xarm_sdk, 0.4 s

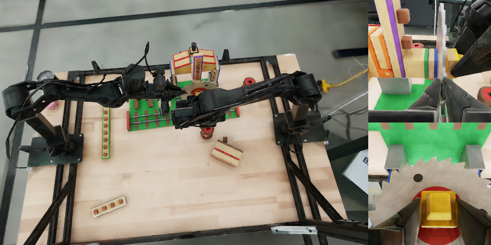R 108 -94 177, 70 2 -71, -4 100 0, 31. L 131 -30 190, 5 -96 -26, -100 -5 -1, 3. Camera -261 -15 890, 36 -2 -93, -9 -100 -2
right.set_servo_cartesian([107.6, -93.7, 176.9, -179.7, 44.6, -177.5])
right.set_gripper_position(330)
left.set_servo_cartesian([130.6, -29.8, 189.7, -178.8, -74.9, -88.2])
left.set_gripper_position(31)

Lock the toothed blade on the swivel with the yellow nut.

right.set_servo_cartesian([111.6, -93.3, 176.9, -179.7, 44.9, -177.5])
right.set_gripper_position(1)
left.set_gripper_position(0)
